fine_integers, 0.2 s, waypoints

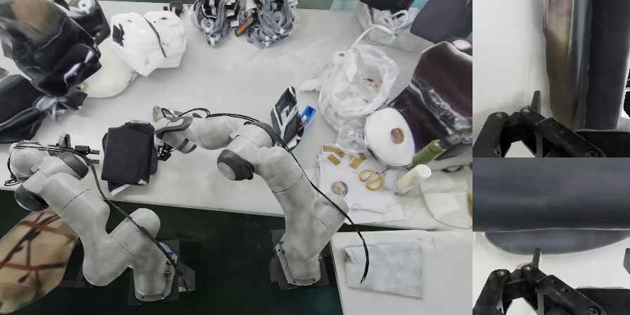R 516 310 58, 2 70 -71, 100 -3 -1, 87. L 513 611 58, 7 -89 -44, 4 -44 90, 88. Camera -182 -46 1159, 49 -3 -87, -9 -100 -2
51581,31007,5828,-17950,-17317,-7287,8744,51340,61092,5843,20279,842,400,8760

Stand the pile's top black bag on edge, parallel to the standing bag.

51669,30949,5779,-17959,-17361,-7264,8747,51344,61098,5847,20287,843,409,8760
